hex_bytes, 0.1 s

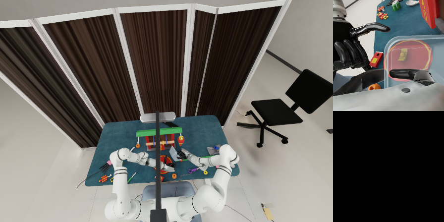R 52 1112 485, -86 45 -22, 1 45 89, 4, tips 3 108 100, -9 113 133, -14 82 80, -29 82 69, -48 84 66. L -4 1123 467, 19 40 90, 62 65 -43, 90, tips -1 72 131, 10 152 139, 14 82 76, 29 81 63, 47 85 58. Camera 1255, -3 73 69, 100 4 0

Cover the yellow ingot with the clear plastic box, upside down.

800800800800800800FFF80080080080080080080080080080080080080080080080B81081281380C84E01D800800800800800800800800800800800800800800800
